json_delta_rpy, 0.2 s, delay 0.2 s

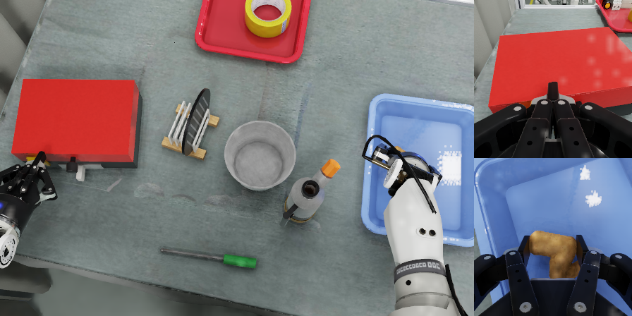R 554 -326 39, 55 -14 -82, -26 -97 -1, 55. L 360 389 148, 91 2 -41, 3 -100 1, 0. Camera 156 -42 1052, 30 6 -95, 21 -98 0

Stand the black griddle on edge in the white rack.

{"right": {"position": {"x": -0.3, "y": -1.2, "z": 1.1}, "rotation": {"roll": -0.1, "pitch": 0.0, "yaw": 0.0}, "grip": 0.17}, "left": {"position": {"x": -0.2, "y": 1.5, "z": -1.1}, "rotation": {"roll": 0.0, "pitch": 0.1, "yaw": 0.3}}}
